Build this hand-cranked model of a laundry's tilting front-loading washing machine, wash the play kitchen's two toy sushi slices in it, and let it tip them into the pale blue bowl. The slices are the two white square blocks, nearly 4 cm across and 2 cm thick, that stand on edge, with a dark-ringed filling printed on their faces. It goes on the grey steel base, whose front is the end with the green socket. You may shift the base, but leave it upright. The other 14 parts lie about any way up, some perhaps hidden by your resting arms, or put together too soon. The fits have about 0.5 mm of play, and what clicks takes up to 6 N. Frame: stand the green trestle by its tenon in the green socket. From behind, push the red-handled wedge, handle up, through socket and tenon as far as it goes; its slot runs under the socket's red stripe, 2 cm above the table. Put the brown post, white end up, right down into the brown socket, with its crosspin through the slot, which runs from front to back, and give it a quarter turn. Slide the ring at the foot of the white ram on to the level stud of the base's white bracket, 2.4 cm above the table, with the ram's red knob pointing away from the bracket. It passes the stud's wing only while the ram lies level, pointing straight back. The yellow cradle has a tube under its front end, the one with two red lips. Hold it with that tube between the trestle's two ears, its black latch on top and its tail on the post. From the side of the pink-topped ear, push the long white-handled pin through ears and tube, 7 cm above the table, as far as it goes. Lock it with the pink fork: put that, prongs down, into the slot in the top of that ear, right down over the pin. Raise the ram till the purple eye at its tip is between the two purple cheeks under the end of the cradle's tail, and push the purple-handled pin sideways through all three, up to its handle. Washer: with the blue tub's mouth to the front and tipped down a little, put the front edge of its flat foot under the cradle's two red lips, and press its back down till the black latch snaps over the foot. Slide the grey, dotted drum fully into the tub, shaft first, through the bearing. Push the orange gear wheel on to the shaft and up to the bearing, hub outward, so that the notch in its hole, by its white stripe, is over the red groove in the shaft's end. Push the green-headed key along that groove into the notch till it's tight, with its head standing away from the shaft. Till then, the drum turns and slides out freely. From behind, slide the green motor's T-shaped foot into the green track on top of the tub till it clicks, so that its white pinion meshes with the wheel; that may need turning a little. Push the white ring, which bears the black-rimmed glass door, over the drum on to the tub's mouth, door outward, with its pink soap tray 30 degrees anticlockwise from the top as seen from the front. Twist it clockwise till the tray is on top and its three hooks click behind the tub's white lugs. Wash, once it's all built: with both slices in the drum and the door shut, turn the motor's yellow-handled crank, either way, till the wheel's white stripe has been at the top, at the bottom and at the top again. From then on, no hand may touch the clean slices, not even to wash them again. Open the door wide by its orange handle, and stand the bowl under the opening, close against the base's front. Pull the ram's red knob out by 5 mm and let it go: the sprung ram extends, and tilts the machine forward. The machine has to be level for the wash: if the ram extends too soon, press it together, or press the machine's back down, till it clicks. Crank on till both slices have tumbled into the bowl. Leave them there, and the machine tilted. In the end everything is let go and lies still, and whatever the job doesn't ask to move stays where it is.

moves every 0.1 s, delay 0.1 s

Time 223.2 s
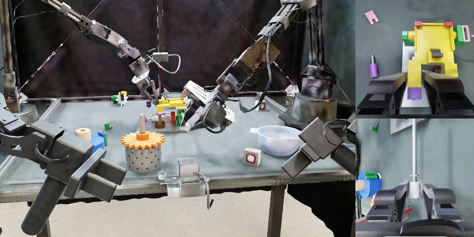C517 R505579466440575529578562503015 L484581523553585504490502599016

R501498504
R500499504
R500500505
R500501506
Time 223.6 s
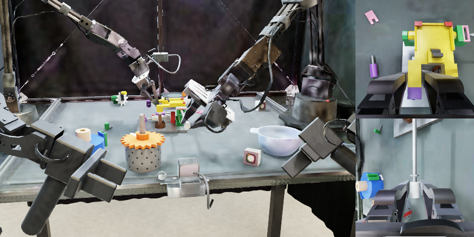C517 R505578468438573529577563505015 L484581523553585504490502599016

R500500505
R499501503
hold
hold
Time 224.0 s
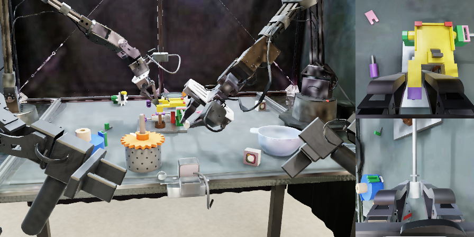C517 R505578469438573529577564505015 L484581523553585504490502599016

hold
hold
hold
hold
hold
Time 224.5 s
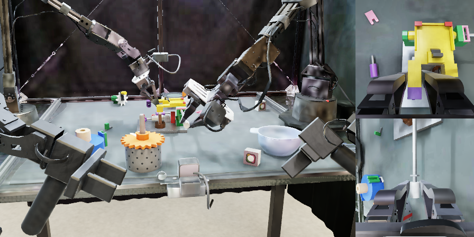C517 R505578469438573529577564504015 L484581523553585504490502599016

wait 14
R500501501
R502502504
R501500505
R500496505
R499495504
R499495503
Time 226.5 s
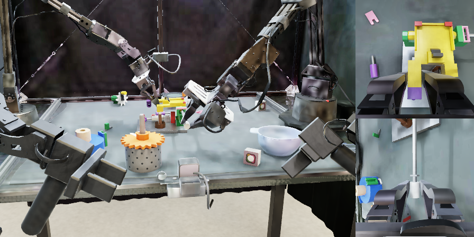C517 R505579471439573530577563504015 L484581523553585504490502599016

R499495503
R499495503
R499495503
R499494504
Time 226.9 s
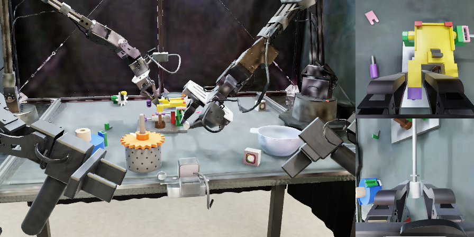C517 R505580472439573530577563504015 L484581523553585504490502599016

R499494504
R500495505
R500496505
R499495505
